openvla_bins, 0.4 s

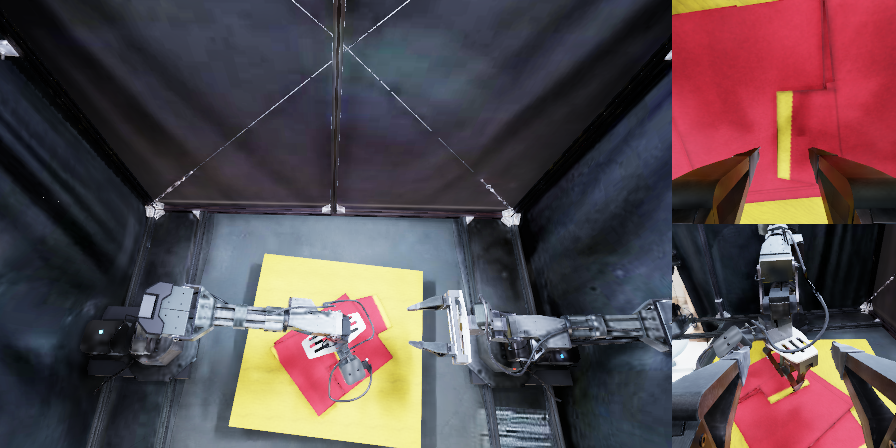R 163 216 814, -100 -5 -3, 3 -88 47, 63. L -10 296 979, -2 44 90, -88 42 -22, 41. Camera 1137, 2 -44 -90

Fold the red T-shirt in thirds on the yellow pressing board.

128 128 128 128 128 128 255 128 131 134 128 128 129 163
